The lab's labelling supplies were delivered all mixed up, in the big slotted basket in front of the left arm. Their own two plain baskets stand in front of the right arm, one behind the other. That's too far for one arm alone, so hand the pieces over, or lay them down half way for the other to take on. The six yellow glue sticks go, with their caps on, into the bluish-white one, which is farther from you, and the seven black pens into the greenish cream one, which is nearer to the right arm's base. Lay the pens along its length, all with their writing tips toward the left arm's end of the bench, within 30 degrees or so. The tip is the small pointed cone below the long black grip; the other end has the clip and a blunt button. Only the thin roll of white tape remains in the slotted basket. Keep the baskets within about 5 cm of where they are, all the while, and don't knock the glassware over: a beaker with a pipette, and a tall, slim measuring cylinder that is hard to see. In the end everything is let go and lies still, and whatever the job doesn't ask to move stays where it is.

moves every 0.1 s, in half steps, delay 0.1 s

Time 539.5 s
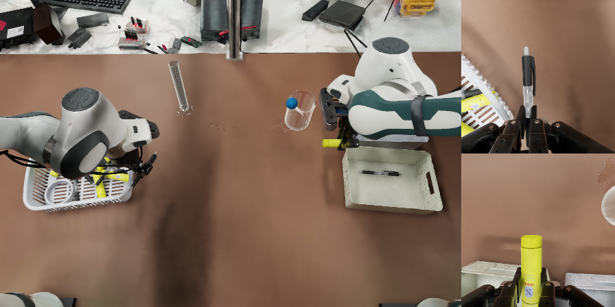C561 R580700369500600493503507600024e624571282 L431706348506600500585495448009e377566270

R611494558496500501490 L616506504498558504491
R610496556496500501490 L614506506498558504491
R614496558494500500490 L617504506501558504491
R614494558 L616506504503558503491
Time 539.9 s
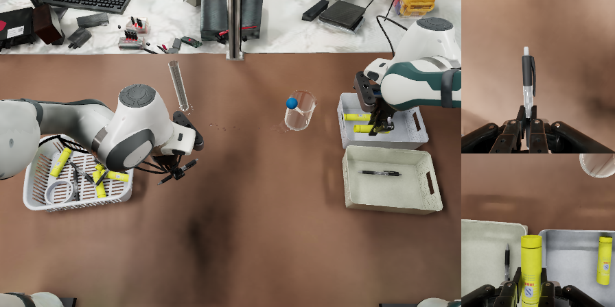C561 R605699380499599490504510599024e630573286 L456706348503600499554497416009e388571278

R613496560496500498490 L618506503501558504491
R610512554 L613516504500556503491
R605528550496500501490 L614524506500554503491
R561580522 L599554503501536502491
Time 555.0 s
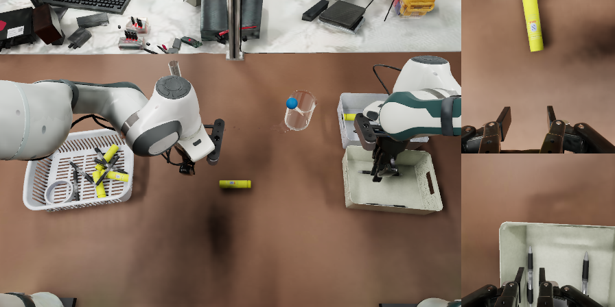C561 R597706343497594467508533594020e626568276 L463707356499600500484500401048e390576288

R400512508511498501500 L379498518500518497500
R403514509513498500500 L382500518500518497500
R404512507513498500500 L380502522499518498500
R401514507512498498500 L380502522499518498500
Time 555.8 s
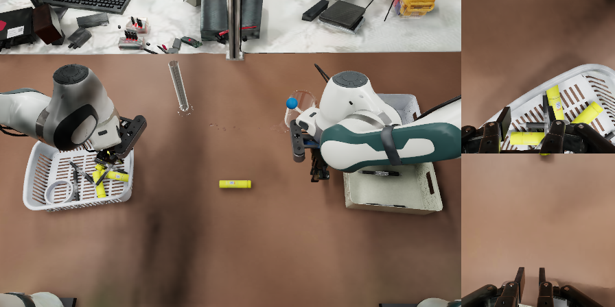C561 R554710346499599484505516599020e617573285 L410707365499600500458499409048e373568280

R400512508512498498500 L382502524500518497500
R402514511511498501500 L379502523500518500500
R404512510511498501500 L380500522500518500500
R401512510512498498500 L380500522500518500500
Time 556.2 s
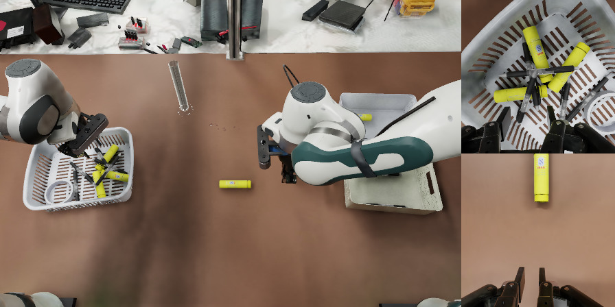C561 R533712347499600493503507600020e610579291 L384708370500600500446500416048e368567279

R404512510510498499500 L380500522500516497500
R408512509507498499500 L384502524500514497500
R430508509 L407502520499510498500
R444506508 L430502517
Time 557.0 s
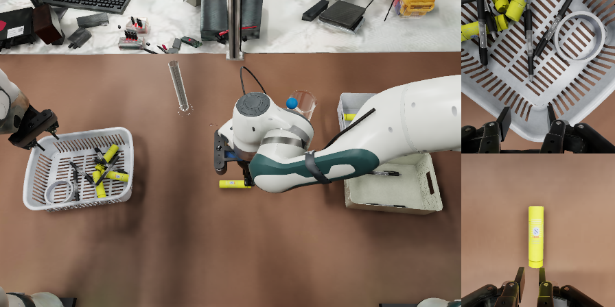C561 R508715348500600499501501600020e597589297 L351707376500600499437499423048e361569283

hold
hold
hold
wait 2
R476508502503500500521 L517522486500500500478
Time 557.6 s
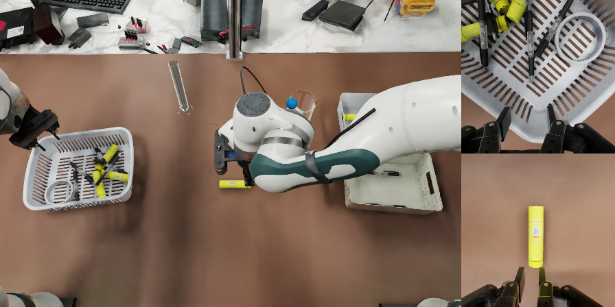C561 R508715348500600499501501600020e596589298 L352707376500600499437500423048e361569283

R450518503503502500521 L535542470500500500478
R446546504502502499518 L546570464503500500480
R460564508499502498509 L541582468503500500491
R483554511 L520574483
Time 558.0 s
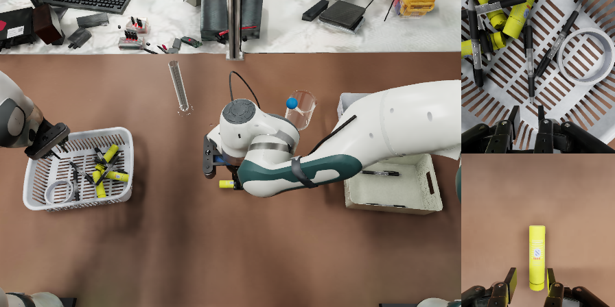C561 R499721348500600500502500600041e592595300 L359718370501600500436500423025e362570286

R492536506 L506556498
R500522500 L497532505
R497526500 L498528501
R498526501 L498520501
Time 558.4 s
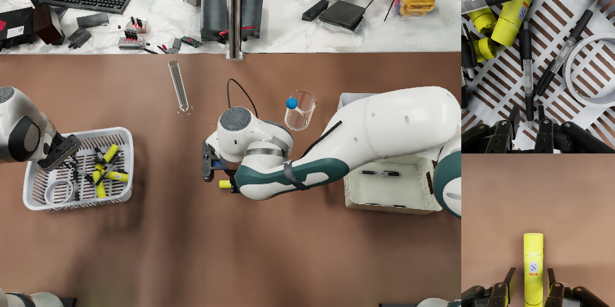C561 R498729349500600500502500600041e589600302 L361729369501600500436500423026e362574294

R498518504 L498516501
R498506504 L497506503
hold
hold
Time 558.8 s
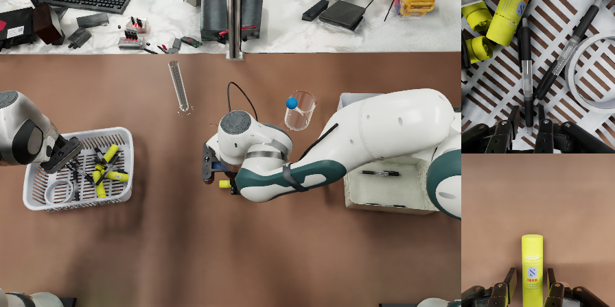C561 R498732349500600500502500600041e588602303 L361732369501600500436500423026e362576297

hold
hold
hold
hold
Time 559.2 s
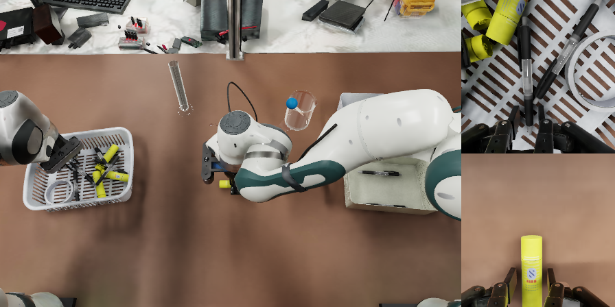C561 R498732349500600500502500600041e588602303 L361732369500600500436500423026e362576297

hold
hold
R500500500500500500460 L502500499500500500473
R500500500500500500460 L502498499500500500473
R500500500500500500462 L500500500500500500476
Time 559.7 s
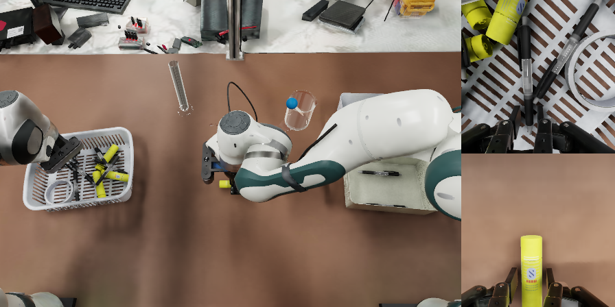C561 R498732349500600500502500600033e588602303 L361732369500600500436500423019e362576296

R500500500500500500472 L499500498500500500486
R500484500500500500477 L500482500500500500490
R500468500500500500477 L502464499500500500490
R500452497500500500477 L500440497500500500490
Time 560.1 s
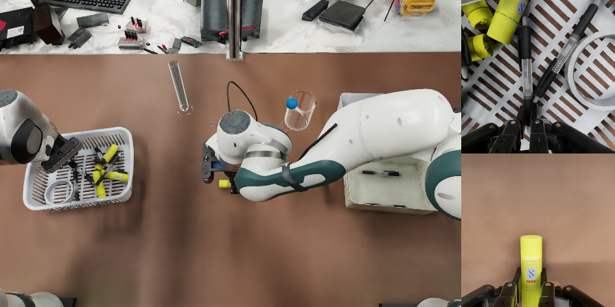C561 R498730350500600500502500600024e588601303 L360730369500600500436500423010e362575295

R503450495 L502434496
R503442495 L500420497
R503432497 L502408499
R503434497 L502416496
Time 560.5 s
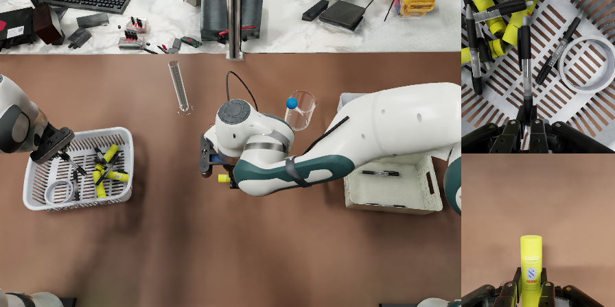C561 R498719350500600501502499600024e590596300 L360715369500600501436500423010e363569283

R503448495 L503436497
R502478496 L502476499
R502494496 L501496502
L503504500
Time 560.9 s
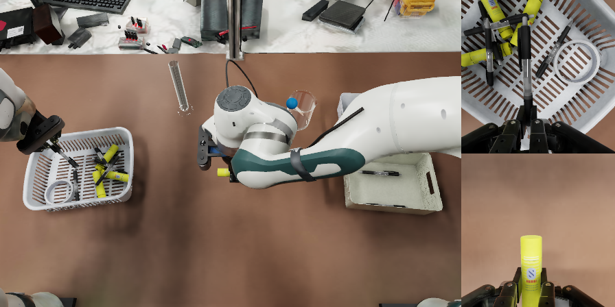C561 R498710349500600501502499600024e592592297 L360703369500600500437500423010e363566274

hold
hold
hold
hold
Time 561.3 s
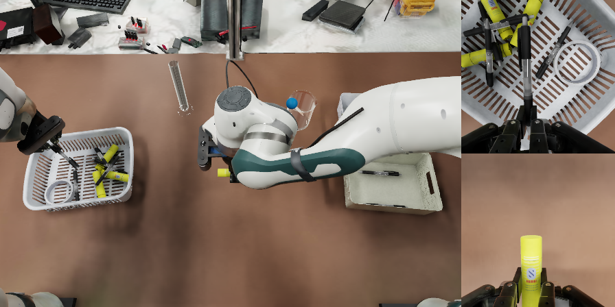C561 R498710349500600500502500600024e593592297 L361704369500600500437500423010e363566274

hold
R517470504 L530502496
R536440509 L560502491500498500490
R580426514497500500490 L596502484500490500490
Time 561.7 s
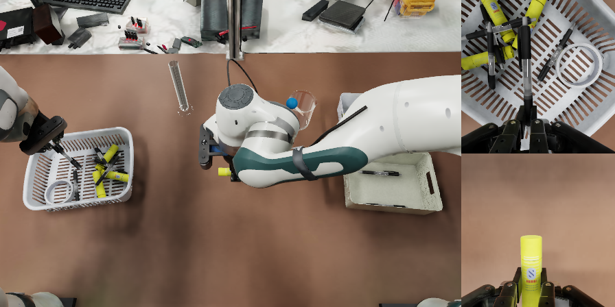C561 R500707350499600500502500600024e595589296 L364704368500600500437500423010e364566274

R605438513 L607500481500484500490
R622468515496500501490 L611500480500482500490
R622482512496500501490 L611502480500480500490
R624492508 L612502481500480500490
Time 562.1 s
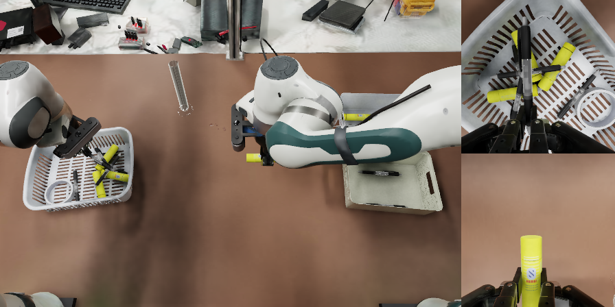C561 R522696354500600498503502600024e607578288 L388704365501600500446500416010e368566273

R624492511496500501490 L612504481500482503490
R622492518 L612504484500482503490
R620490528496500501490 L609504484500480503490
R616492541496502501490 L609502484500480500490
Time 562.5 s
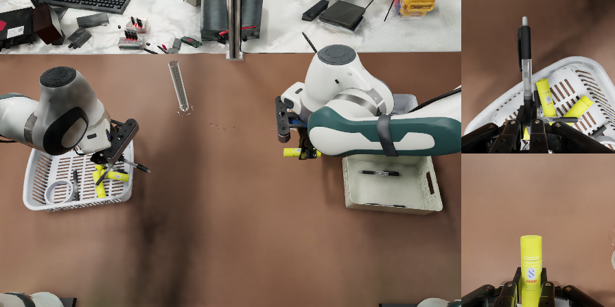C561 R549694358500600495503505600024e616571280 L412705361500600500459500409010e373567275

R614492548 L611502483500480500490
R607492562496500501490 L611504483498480501490
R602492569494500500490 L609504484500482503490
R597492578494500500490 L611504486500482503490
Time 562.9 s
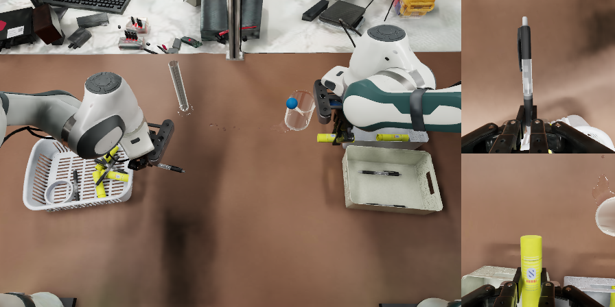C561 R574692369499600492504508600024e622570280 L437706356501600500473500404010e379569280

R595494582494500500490 L611502486500480503490
R597502581 L611502486500480503490
R595508579494500500490 L609502487501482502490
R581548562 L608512485501482502490
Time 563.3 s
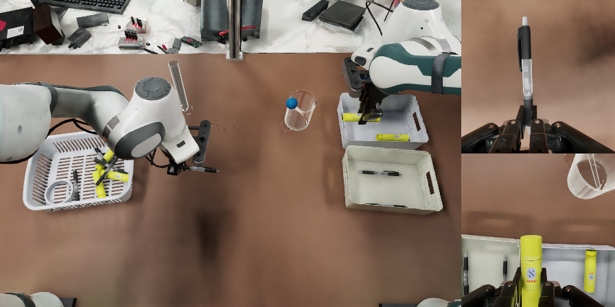C561 R595692386499599489504511599024e628575289 L461707353501600499487500401010e387574287

R568580550494500500490 L606522487500482503490
R536614522 L594552491500486503490
R517622504 L581574494501492502490
R501604492 L546584498
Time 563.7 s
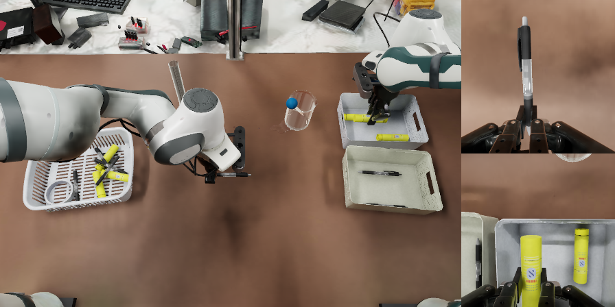C561 R607711394498599486505514599024e633584302 L483714349501600499498499400010e398583294

R501586492 L525578502
R502554496 L505554506
R502538496 L502538506
R502522499 L500520503
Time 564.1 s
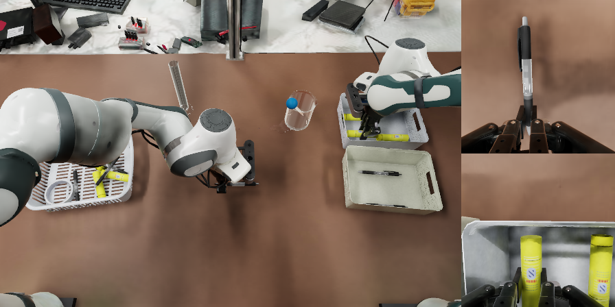C561 R607727391498599486504514599024e634591308 L488729348501600499499499400010e405592300

R500518500 L500512503
R501512502 L500506503
R501504502 L500502503
hold
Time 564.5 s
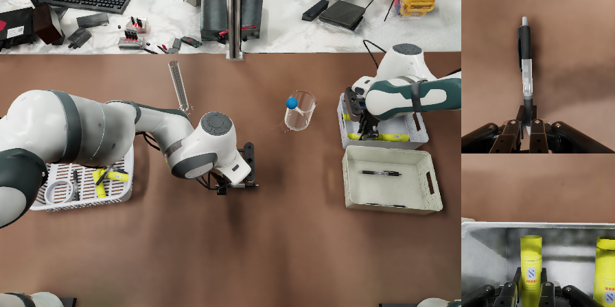C561 R607730391498599486504514599024e634592309 L488732348501600499499499400010e406594301

hold
hold
hold
hold
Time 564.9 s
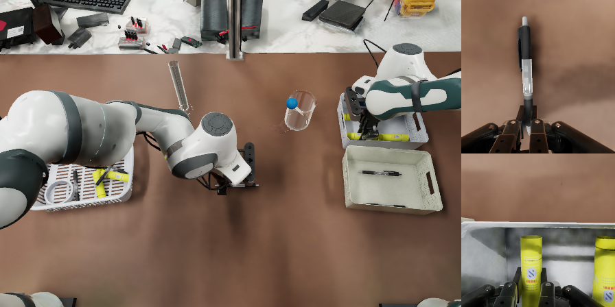C561 R607730391499599487505514599024e634592309 L488732348501600500499500400010e406594301

hold
hold
R501500502500500500514 L498500501500500500538
R500500500500500500510 L498500501500500500538
R501472504500500500510 L500478500500500500537
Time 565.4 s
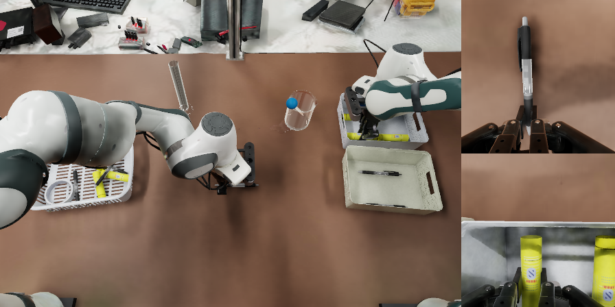C561 R607730391499599487505514599027e633591308 L488732349500600500499500400014e406593300

R499446508 L499456498500500500528
R499404511 L486428499498496501519
R497388513 L474416501497492503510
R487378503 L447420508494470505500
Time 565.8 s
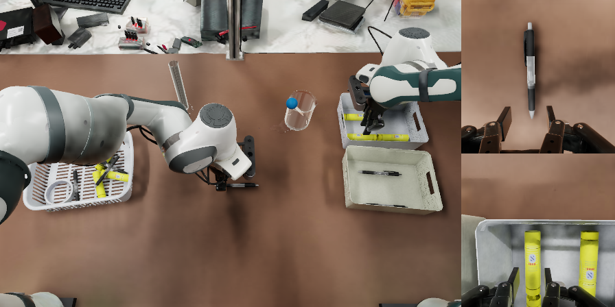C561 R608716394500599487505513599034e633586304 L487721349500600500501500400047e403588297

R472380492501498502500 L427430509491450505500
R437412462504498502500 L405458514490440506500
R413444437504498502500 L396480516490436506500
R399488417504498499500 L395498518488434505500
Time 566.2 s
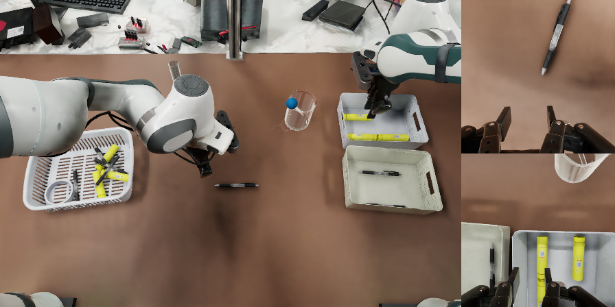C561 R598693390499599489504511599034e629577293 L470708353496600494540496408048e394579291

R402506420 L398500518488432502500
R402516420504500502500 L396500516487434500500
R402516423505500503500 L398500515487434500500
R397514427506500500500 L399500517486434499500
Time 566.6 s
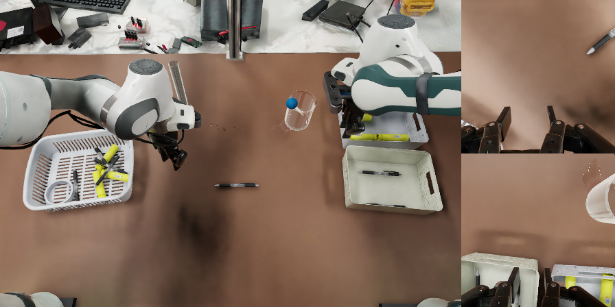C561 R577694372500600491502509600034e623572283 L447708357500599483580490441048e386575289

R392514431506500500500 L399500520487434497500
R387514446 L399498520488432495500
R386516455506500500500 L398500518489432493500
R379516468 L400500518489434491500
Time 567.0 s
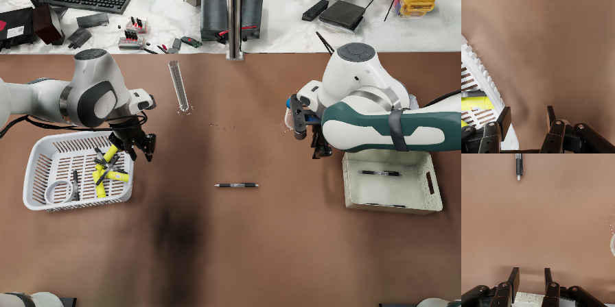C561 R553696358500600495502505600034e617571280 L424708362512597477599486491048e378572288

R375516472504500499500 L400500518492434491500
R377518481504500499500 L400500521494432490500
R377520481 L400500521494432490500
R385540481503498500500 L405500520495440488500
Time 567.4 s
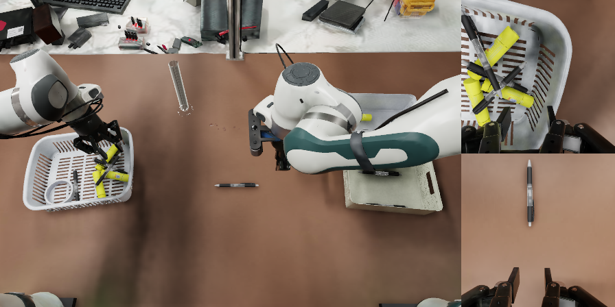C561 R526700351500600498502502600034e609577287 L401707366530594482588481543048e370570286

R395558487 L406500522497448490500
R436574496 L428500516499470493500
R469572503503502500500 L442500512500490497500
R495538507 L480500507
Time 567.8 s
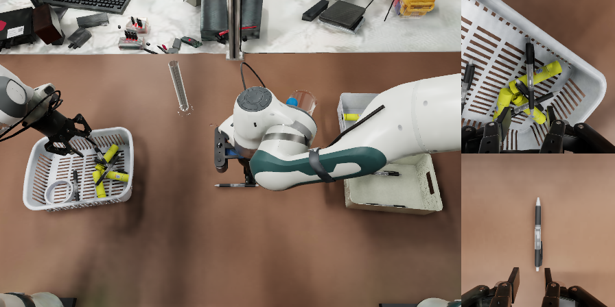C561 R508712348500600499501501600034e598587296 L382707370539592491569477568048e365570285

R497508500 L495502504
R499492498 L503504500
hold
hold
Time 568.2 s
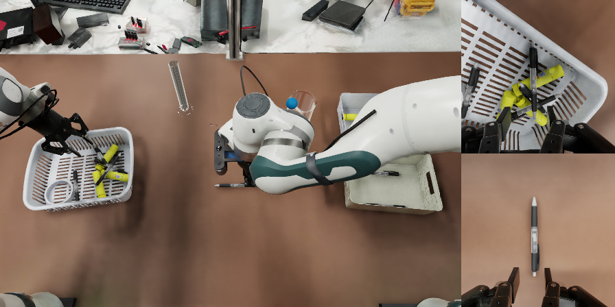C561 R508715349500600501501499600034e597588297 L381707371539591491569477569048e364570286

hold
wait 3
R474512501500500500493 L494520518500500500478
R450522503500500500493 L487540534500500500478
R446546504500500500494 L491566536500500500480
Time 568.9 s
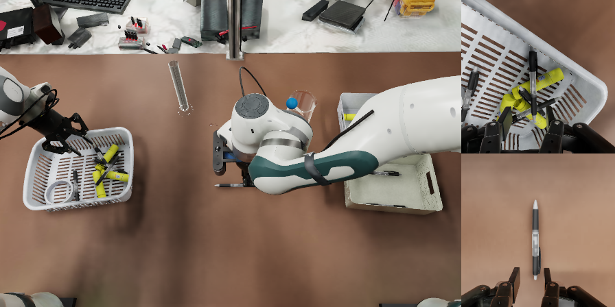C561 R505716348499600500501500600029e596590298 L380710373539592491569477569040e364571288

R462560508 L505574527500500500491
R485552507 L515556511
R494536505 L515538503
R500522503 L512522498
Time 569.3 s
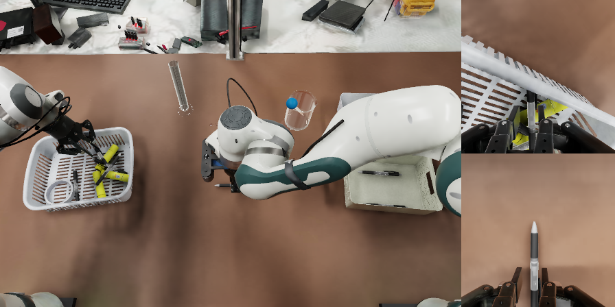C561 R498727348499600499501501600026e589599302 L381724377539592490569478569026e365578300

R500524503 L510522497
R500522503 L509520498
R498516504 L507514499
R498504504 L503504500
